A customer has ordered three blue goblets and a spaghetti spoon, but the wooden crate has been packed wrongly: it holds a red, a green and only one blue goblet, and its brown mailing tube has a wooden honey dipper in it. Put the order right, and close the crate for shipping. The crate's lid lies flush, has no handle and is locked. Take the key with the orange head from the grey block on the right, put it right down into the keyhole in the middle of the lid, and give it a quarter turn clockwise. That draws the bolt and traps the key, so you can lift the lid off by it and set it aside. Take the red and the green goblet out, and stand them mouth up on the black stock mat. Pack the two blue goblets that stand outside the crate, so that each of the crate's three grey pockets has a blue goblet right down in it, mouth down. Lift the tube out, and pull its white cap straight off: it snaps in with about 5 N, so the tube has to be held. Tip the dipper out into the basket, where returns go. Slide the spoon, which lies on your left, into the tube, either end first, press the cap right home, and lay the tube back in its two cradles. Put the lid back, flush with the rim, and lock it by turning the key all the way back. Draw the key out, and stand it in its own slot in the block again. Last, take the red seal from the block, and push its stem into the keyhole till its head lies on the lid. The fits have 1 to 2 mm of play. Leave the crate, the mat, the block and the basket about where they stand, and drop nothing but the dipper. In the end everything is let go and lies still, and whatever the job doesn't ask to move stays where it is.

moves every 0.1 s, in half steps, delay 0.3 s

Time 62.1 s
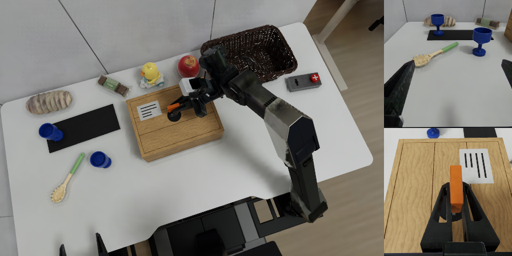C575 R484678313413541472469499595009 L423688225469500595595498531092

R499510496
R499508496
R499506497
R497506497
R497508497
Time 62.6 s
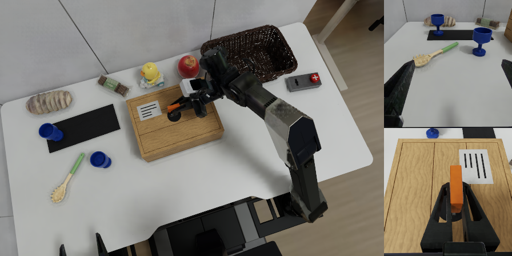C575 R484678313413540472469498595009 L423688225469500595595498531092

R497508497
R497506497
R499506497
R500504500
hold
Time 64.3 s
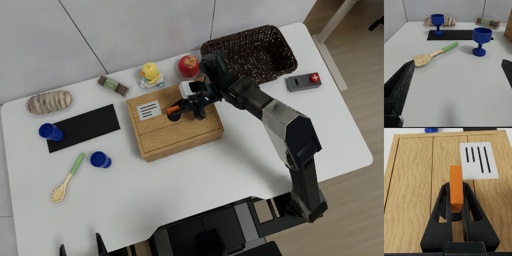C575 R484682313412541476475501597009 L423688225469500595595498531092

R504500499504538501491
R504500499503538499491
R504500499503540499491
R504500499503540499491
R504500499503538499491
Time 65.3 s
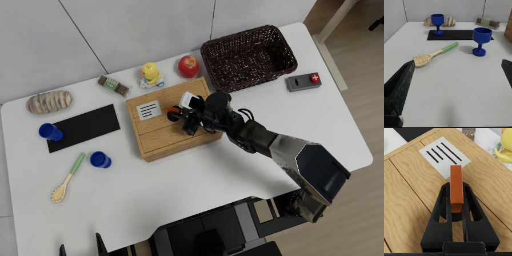C575 R484682314417540539542500591009 L423688225469500595595498531092

R503504499501536498491
R501504498501536498491
R501504498501538498491
R499504497501538496491
R499504497501536496491
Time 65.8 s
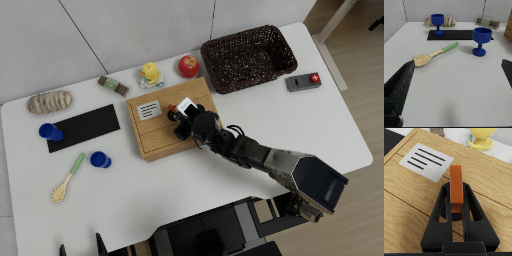C575 R485682315435540565571501570009 L423688225469500595595498531092

R499504497501536498491
R499504497501538498491
R499504497499538496491
R498506499499536496491
R496506499501526496491
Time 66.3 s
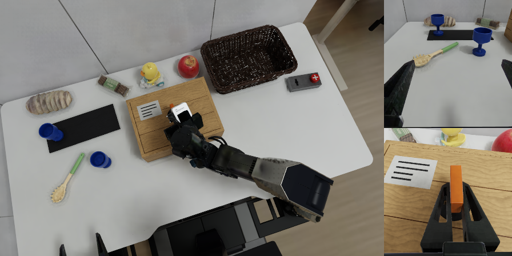C575 R486682315462540583591502541009 L423688225469500595595498531092

R496506499501516496491
R496504499501508498491
R498504499
R498504499
R500504500
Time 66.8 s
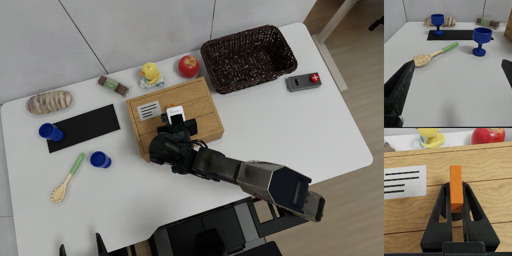C575 R486682315480541589598501522010 L423688225469500595595498531092

R500504500
R500504500
R500504500
hold
hold
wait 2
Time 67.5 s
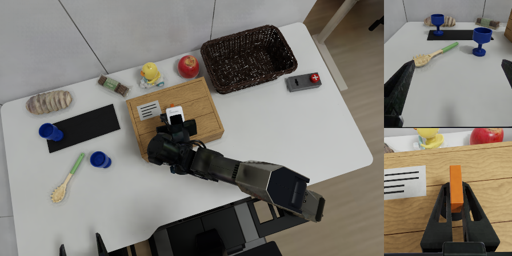C575 R486682315481540589598500521010 L423688225469500595595498531092

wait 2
R500498500499492497491
R499492502498486499491
R501480503498488499491
R504466501499494502491
R504448501
R502436501
R506418502
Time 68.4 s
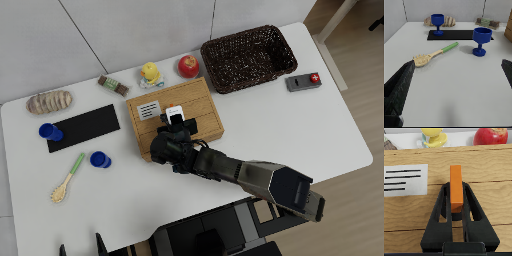C575 R486682315477541588597498526009 L423688225469500595595498531092

R511406499503500505491
R538418494504502508491
R563434489506506513491
R566450490505506510491
R569454489505506510491
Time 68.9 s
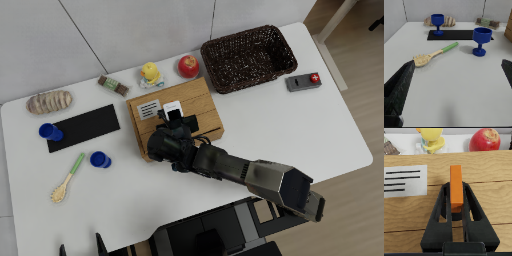C575 R487673314478544587596496527009 L423688225469500595595498531092

R576456487505508510491
R585460486504508508491
R558458492505506510491
R560458490505506510491
R570464487505506510491
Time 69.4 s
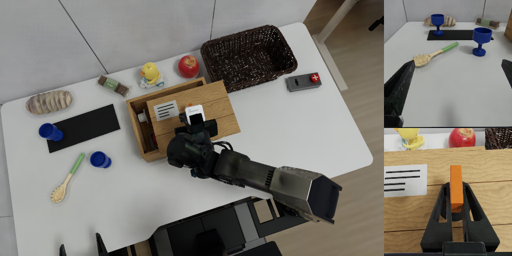C575 R503672310483544588598495521009 L423688225469500595595498531092

R583466483504508508491
R558464490505506510491
R558464490505506510491
R570470487504506508491
R585472486504508506491
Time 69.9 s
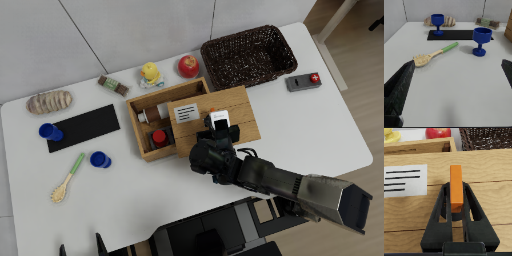C575 R517670307488543589599496516009 L423688225469500595595498531092

R560468490506506508491
R561470488505506510491
R570474485503506509491
R583474483504508508491
R558470490506506508491
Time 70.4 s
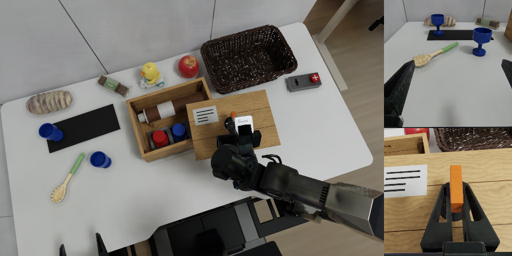C575 R530670304491543590599496511009 L423688225469500595595498531092

R558472490506506508491
R570478487504508508491
R583478483504510508491
R559476488506506508491
R557482487506504508491
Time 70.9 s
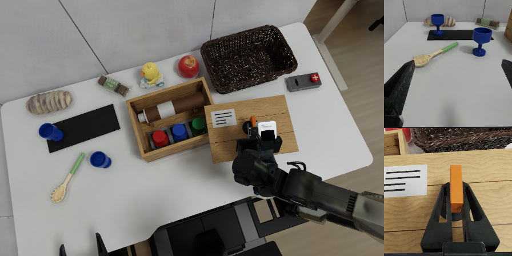C575 R545670300497543590600496506009 L423688225469500595595498531092

R568492486504506506491
R568492486504506506491
R545514490506504508491
R528540492505502510491
R518560495
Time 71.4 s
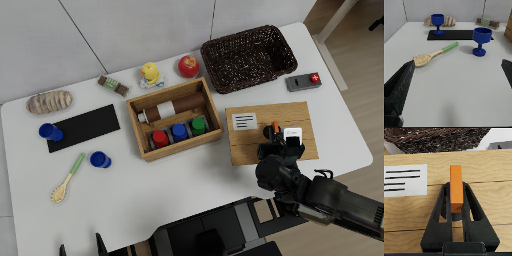C575 R560671297501542591600496500009 L423688225469500595595498531092

R509562497
R504544499
R500548500
R497550501
R500544500
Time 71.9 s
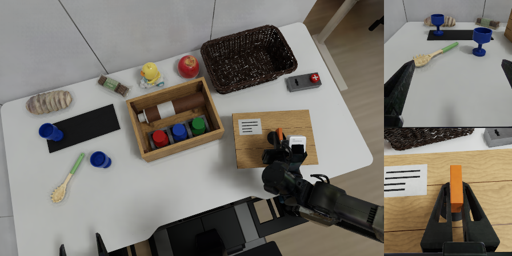C575 R564685296501541591600499499009 L423688225469500595595498531092

R500536500
R497528501
R498526499
R497512501
R497508501
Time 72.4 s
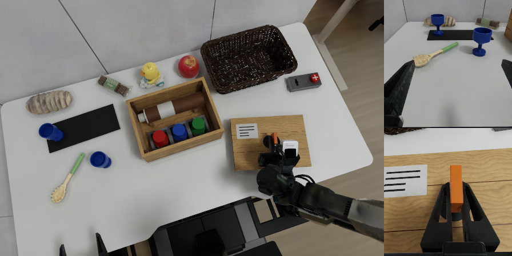C575 R564696296501541591600500499009 L423688225469500595595498531092

R497506503
R497506501
R497506501
R497506501
R497504501
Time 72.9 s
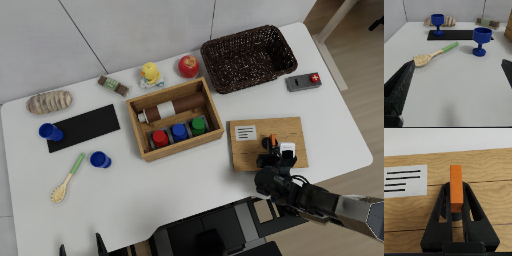C575 R564701296501541591600499499009 L423688225469500595595498531092

R497504501
R496506501
R496504499
hold
hold
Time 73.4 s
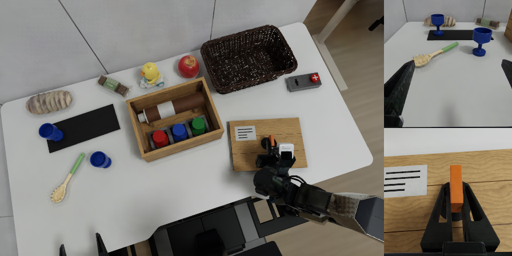C575 R564702297501539592600501498009 L423688225469500595595498531092

hold
R498502499498498499521
R498502499498498499521
R500500500498498499516
hold
R502496501
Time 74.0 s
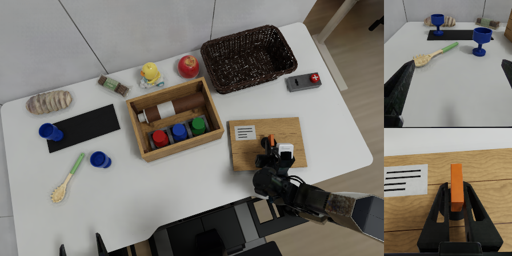C575 R563703296501540592600501499026 L423688225469500595595498531092

R502496501
R501496503
R499484496
R498472487
R492448472
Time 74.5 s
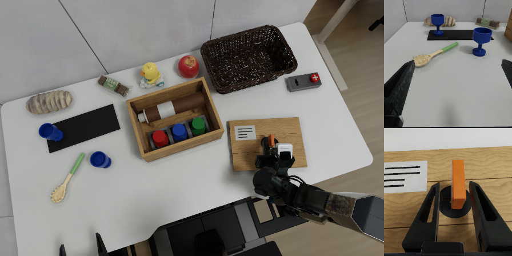C575 R563703296501540591600499500029 L423688225469500595595498531092

R489430463503496505500
R459422476495490503517
R435424491487484500517
R427442505483484501510
R428460514482486498500
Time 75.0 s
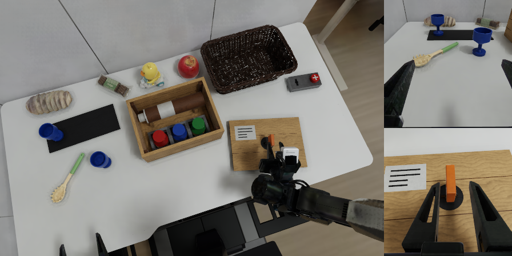C575 R563692291502542591600497499036 L423688225469500595595498531092

R432470520482490496500
R453480516487494496500
R450490517485492495500
R437494517481488494500
R427492522480488496500
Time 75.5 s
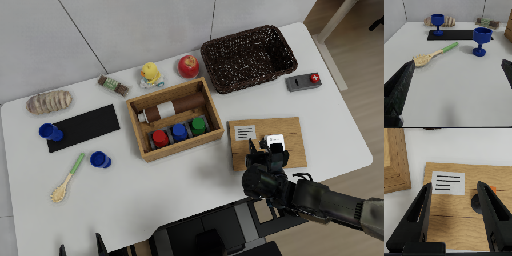C575 R546681293491555583599499512046 L423688225469500595595498531092

R448498519485492495500
R448508519485492493500
R437516517482488492500
R425518522479488493500
R449518519484492492500
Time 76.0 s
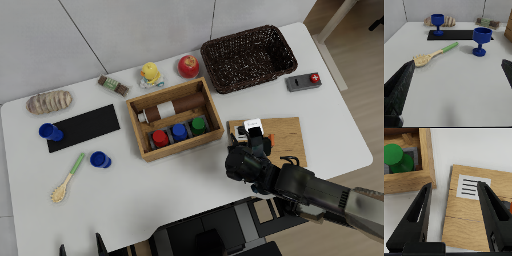C575 R533679296485567573597498522046 L423688225469500595595498531092

R452524518485492493500
R453530516485492495500
R450528517487492496500
R460528514487494494500
R467524510489494494500
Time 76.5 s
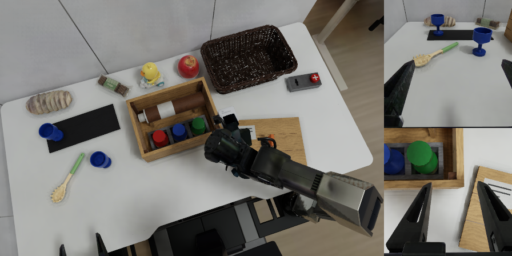C575 R519682300480576561595500532046 L423688225469500595595498531092

R479518508493496496500
R485516508495498496500
R485514506495498496500
R486514504494496498500
R486516504494496498500
